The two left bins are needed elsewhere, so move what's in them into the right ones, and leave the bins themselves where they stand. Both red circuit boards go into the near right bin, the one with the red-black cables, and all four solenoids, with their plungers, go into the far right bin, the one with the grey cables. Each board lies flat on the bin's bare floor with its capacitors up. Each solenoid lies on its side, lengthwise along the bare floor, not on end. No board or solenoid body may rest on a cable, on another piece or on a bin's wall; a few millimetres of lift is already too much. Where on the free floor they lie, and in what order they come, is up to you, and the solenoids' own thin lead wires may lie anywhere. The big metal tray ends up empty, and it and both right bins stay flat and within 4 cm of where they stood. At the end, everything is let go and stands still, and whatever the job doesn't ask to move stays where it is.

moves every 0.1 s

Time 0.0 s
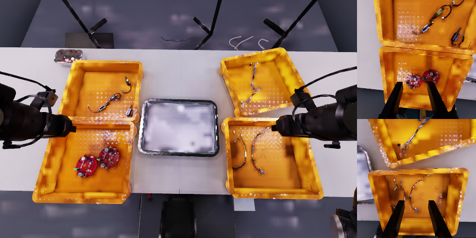C574 R590617273497599511600504494046e595576205 L404613272495600508600504507045e393568207

L499508493499501500483
L498515485499502499483
L496530470497503498491e495486467
L494540461496503498500e495481460
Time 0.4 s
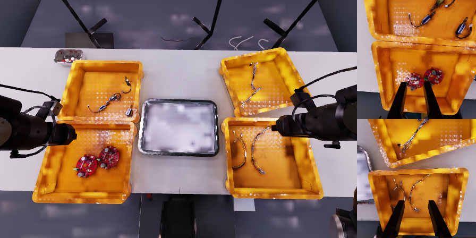C574 R590617273497599511600504494046e595576205 L403621265497600507600502503029e393566199

L493543455494504498500
L494540458495504498500
L496530468496502498500
L497521477497501499500
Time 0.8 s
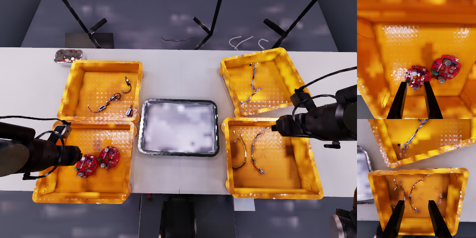C574 R590617273497599511600504494046e595576205 L401635251500600501600500498029e394563187

L499510490
L500503496
hold
hold
L500508501
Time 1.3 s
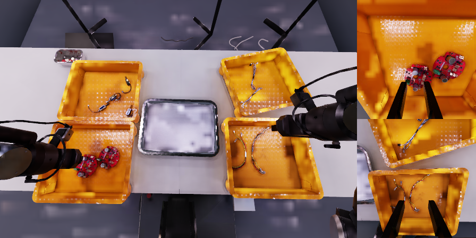C574 R590617273497599511600504494046e595576205 L400638249500600500600500498029e395563186

L500516501
L501521500
L500521500
L501516500
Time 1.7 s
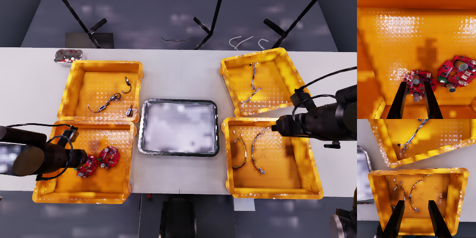C574 R590617273497599511600504494046e595576205 L400645249500600500600500498029e397565187

L501512501
L501507501500500500471
L501503500500500500471
L501501500500500500485
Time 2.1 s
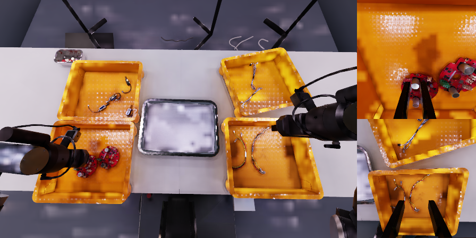C574 R590617273497599511600504494046e595576205 L400647249500600500600500498015e397566187

L501501500500500500486
L501501500500500500486
hold
L502490501
L502479501
L517471507
L534469513
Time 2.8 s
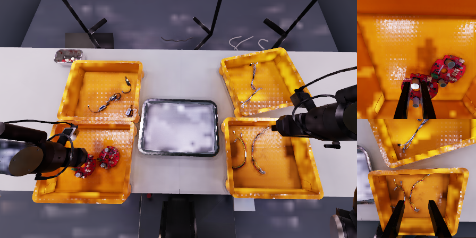C574 R590617273497599511600504494046e595576205 L405639250500600499600500499015e397566189

L551474521
L560480525
L566483526e504519547
L565484527e506517554
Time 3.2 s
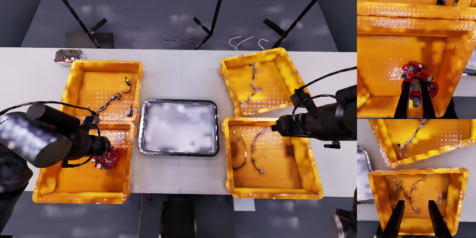C574 R590617273497599511600504494046e595576205 L430631259500600499600500500015e400573204

L563490526
L567495527
L568499527e518505568
L564500527
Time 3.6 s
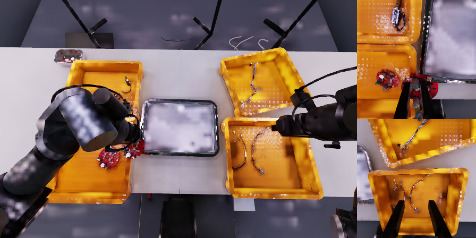C574 R590617273497599511600504494046e595576205 L457629269500600499600500500015e410579228

L563505527
L566509525
L566512524e548498542
L565513524e547492541
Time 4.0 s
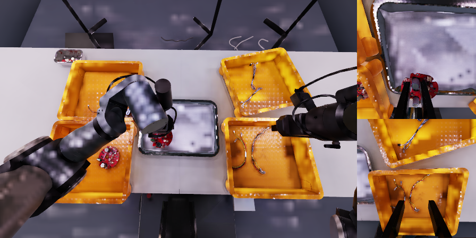C574 R590617273497599511600504494046e595576205 L484634278500600499600500499015e429580245

L558515524
L556517521
L536521514
L520524507e516491512
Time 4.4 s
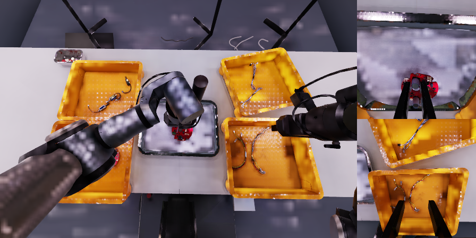C574 R590617273497599511600504494046e595576205 L503642285501600500600499498015e446578253

L506521503e503492510
L501514503
L499507501
hold
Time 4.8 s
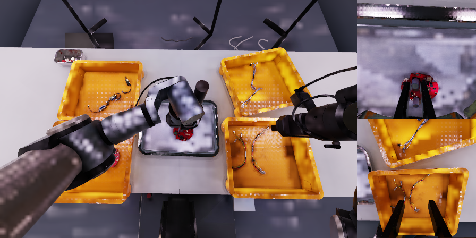C574 R590617273497599511600504494046e595576205 L503647286500600500600500498015e447576255

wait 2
L500501499500500500514
L500500499500500500514
R490502501500500500483e510492501 L497492498500500500511
R480505503499500500483e511491504 L495484498
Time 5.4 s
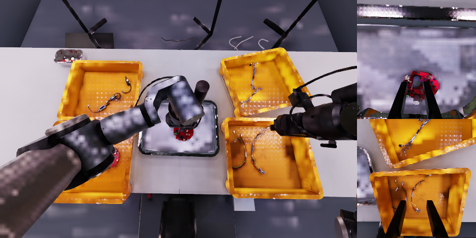C574 R587618273497599511600504493034e596575206 L503644285500600500600500498028e444576255

R462509504498498499490 L477482492e469494505
R447511507 L461483486e453495501
R436512508498498500500e486509529 L444485481
R434514509497498500500e485506536 L439485476
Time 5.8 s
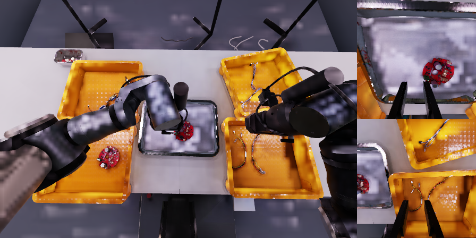C574 R565623276497600508600503493029e592578215 L486637279500600500600500498028e426573254

R434514510498497499500 L434486475
R432514509498498499500 L434486475
R432514509498498499500e467506539 L434490475e435469474
R434514509498497499500 L434493475e437461469
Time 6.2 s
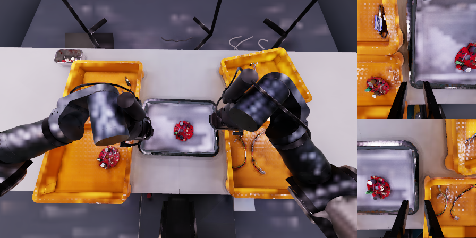C574 R538629280499600504600501495029e579581230 L459632270501600500600499498028e400564244

R433513510498497500500 L432499474
R432514509498498500500 L432504474
R439512509498499499500e460492532 L438510475
R446511507e466487532 L445514477
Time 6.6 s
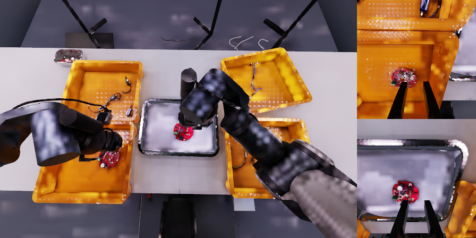C574 R512635284499600501600501496029e562581242 L433634261501600501600499498028e382547230

R463507507499498499500 L461512483
R473505503 L471508489
R487502503 L486504496
R495500501e500496506 L494501498e499500494
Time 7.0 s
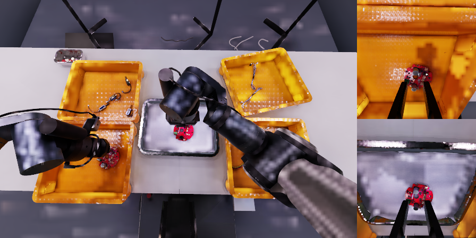C574 R503636285500600499600500498029e554578247 L423637257500600500600500498028e378540225

Re504497505 Le500503495
hold
hold
hold
R499508500 L501508501
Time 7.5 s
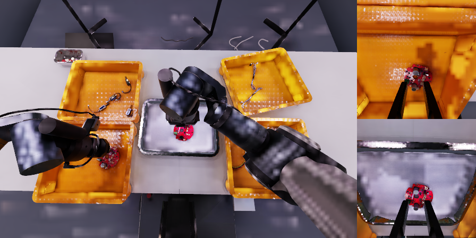C574 R503637286500600500600500498029e555577249 L423638257500600500600500498028e378541224

R499517500 L501517501
R499521499 L501521500
R500521499e504496506 L501520500
R500516499e506494509 L501516500
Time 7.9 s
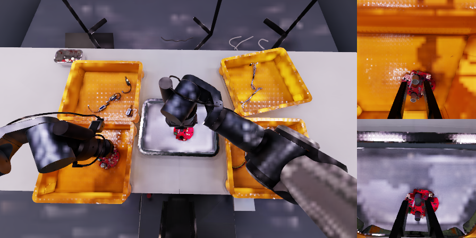C574 R502645286499600499600501498029e555577249 L423645257500600500600500498028e380547223

R502511502 L500512500
R500506500500500500471 L500506501500501500473
R500502499500500500471 L500502501500501500473
R500500499500500500485e503496505 L501501501501500500486
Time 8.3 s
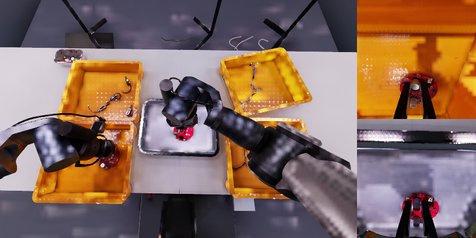C574 R503647286500600500600500498016e556576250 L423648258500600500600500498015e381549223

R500500499500500500485e503496505 L501501500500500500486
R500500501500499500485 L501501499500500499486
hold
hold
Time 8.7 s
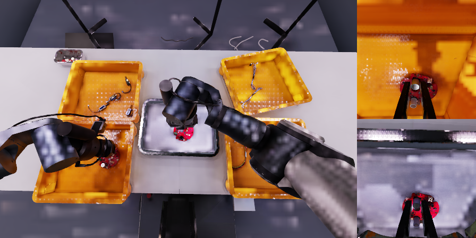C574 R503647286500600499600500498016e557575251 L424648258500600501600500497016e381549223

hold
hold
R500491499 L500493499
R501481499 L500485499
R516472495501501500490 L505473503
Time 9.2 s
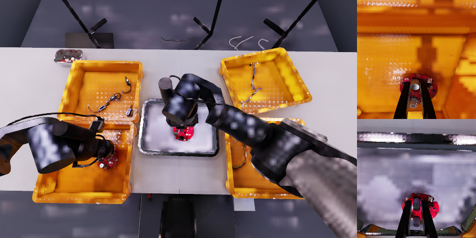C574 R504642285500600500600500498016e560575251 L424643257501600500600499498016e380546224

R531469489501502500490 L511465505
R547475482500503500490e553492496 L524462512
R554480479e560487492 L533462515
R560484478500502499490 L545475519
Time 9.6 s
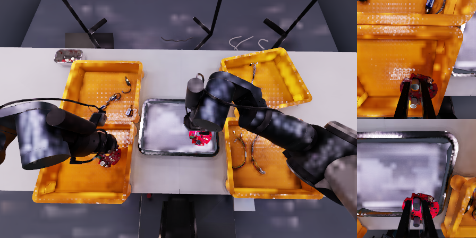C574 R522631278499600500600501495016e580571248 L435629261500600500600500498016e382547230

R559485476500503499490 L550488521
R560491476500503499490 L554496521e538545531
R560497475499503500490e557469470 L553499522e543538534
R561500475499504500490e555462466 L554502521
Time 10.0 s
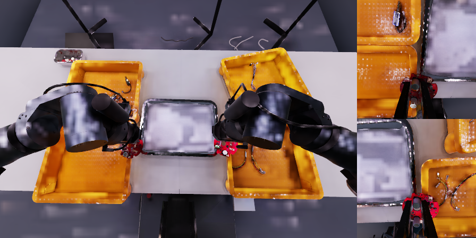C574 R546628268499600500600501491016e602561235 L456628269500600500600500498016e397563242

R563501476500504499490 L553503521
R561505474 L553507520
R561508474499503499490 L552510520e546508533
R560510474499504499490 L551513519e546502531
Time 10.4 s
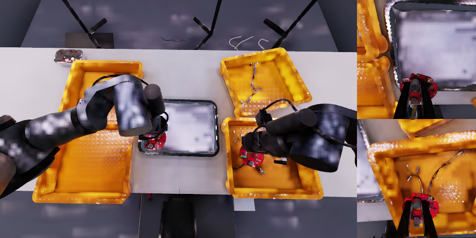C574 R571630258499600501599501487016e618543220 L478631276500600500600499498016e417570254

R561512474499503499490 L550513520
R562513474499503499490e512457475 L550514518
R562513474499504499490e507461481 L549515518
R555516475499504499490 L539517515
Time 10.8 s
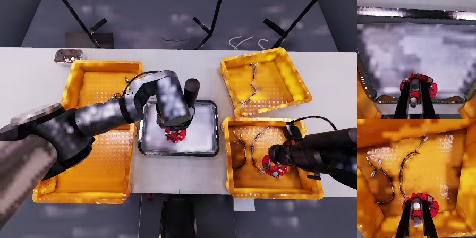C574 R595636248499600501598502482016e623527211 L498638283501600500600499498016e436571260

R549519478499502498490 L531519512
R529522486 L517519507
R514523492 L508518503e512498502
R503518498 L501514501e505498502
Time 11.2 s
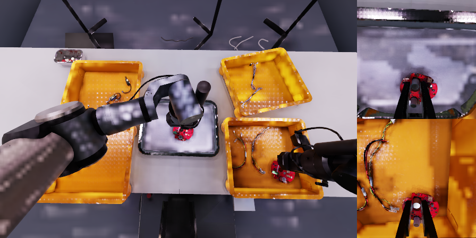C574 R605645243500600500598500481016e623528208 L504645285501600500600499498015e444571261

R502513499 L500510500
R500507500 L501505500
R500502499 L500502500
hold
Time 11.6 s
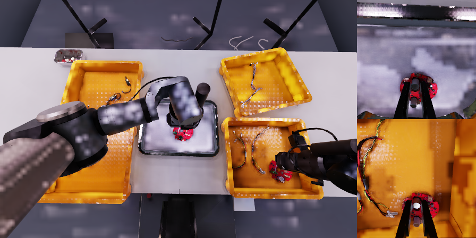C574 R605647243500600500598500481016e622531208 L504647286501600500600499498015e445571261

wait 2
R501500499500501500514 L500501500500500500514
R501500499500501500513 L500500500500500500514
R498491501500500500511 L499492500500500501511
R495482502 L497483500
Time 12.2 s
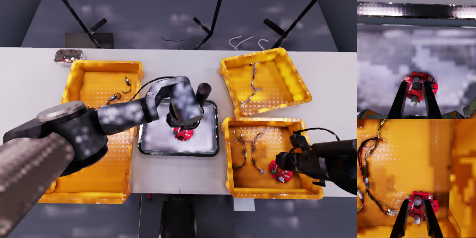C574 R605645244500600500598500480028e623530208 L504645285500600500600500497028e444571261

R479481508 L484481505500504500500
R465484513500498500500 L471483508500507499500
R448485522501496501500 L454485511501509500500
R440485526501497501500 L445485511500512500500
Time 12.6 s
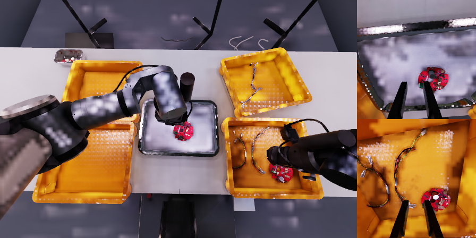C574 R590638249501600499598499483028e621534211 L490638288501600500599499484028e431567263

R434485528501497501500 L439485513500513501500
R435485527501496501500 L440484513500513500500
R434487528501496502500 L440486513500513500500
R433488528501496501500e463553534 L439489513501512500500
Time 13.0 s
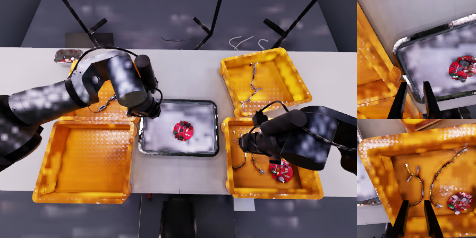C574 R564633260501600499599499487028e613553222 L466633294501600500593499464028e411559261

R433492528501496501500e456549538 L439494513501513500500
R433497527501497501500 L437498512500513501500
R435501526501497501500 L438503512500512501500e472487482
R434503526500496501500 L438507513500512500500e477490482
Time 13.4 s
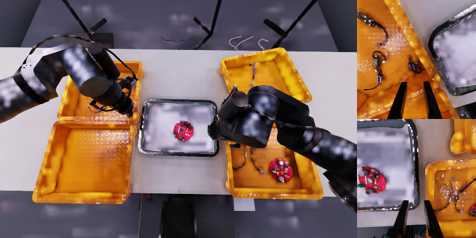C574 R537632271500600500600500491028e593569238 L441633300500600500583500444028e398551255

R436506526500496500500e444510542 L439511511500512500500
R436507526501496500500e443503539 L439511512500512501500
R441507524501497500500 L446511510500511501500
R447506521500497500500 L453509509500509500500
